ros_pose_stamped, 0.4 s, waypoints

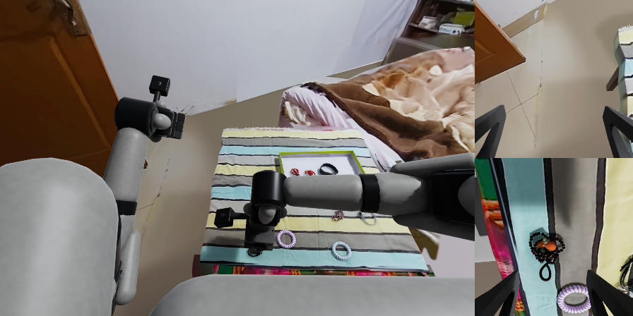R 342 3 61, 0 2 -100, 100 -9 -1, 60. L 596 274 244, 75 12 -65, -2 -98 -21, 89. Base. Camera 66 59 659, 69 0 -72, 1 -100 1
right_pose: {position: {x: 0.3420, y: 0.0025, z: 0.0605}, orientation: {x: -0.740, y: -0.673, z: -0.006, w: 0.009}}
right_gripper: {position: 0.0596}
left_pose: {position: {x: 0.5963, y: 0.2741, z: 0.2436}, orientation: {x: -0.906, y: 0.053, z: -0.410, w: 0.092}}
left_gripper: {position: 0.0891}
base: {forward: 0.0000, left: 0.0000, turn_left: 0.000}

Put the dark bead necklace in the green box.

right_pose: {position: {x: 0.3278, y: 0.0070, z: 0.0521}, orientation: {x: -0.740, y: -0.673, z: 0.003, w: 0.011}}
right_gripper: {position: 0.0594}
left_pose: {position: {x: 0.5963, y: 0.2741, z: 0.2434}, orientation: {x: -0.906, y: 0.054, z: -0.410, w: 0.092}}
base: {forward: -0.0002, left: -0.0003, turn_left: 0.000}
